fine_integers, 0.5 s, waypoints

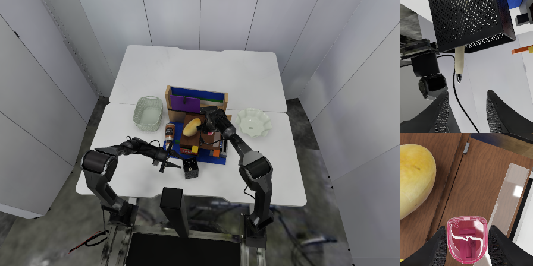R 400 -65 197, 33 9 -94, 29 -96 1, 35. L 218 60 166, -12 -92 -37, 96 -21 20, 33. Camera -158 -44 1065, 52 3 -85, 9 -100 3
39994,-6481,19741,-30200,-4448,-5317,3495,21833,6005,16603,17007,11891,-9521,3343

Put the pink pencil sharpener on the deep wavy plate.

41475,-9418,18708,-30225,-4458,-5031,0,23014,6632,17658,18445,10589,-8252,3438
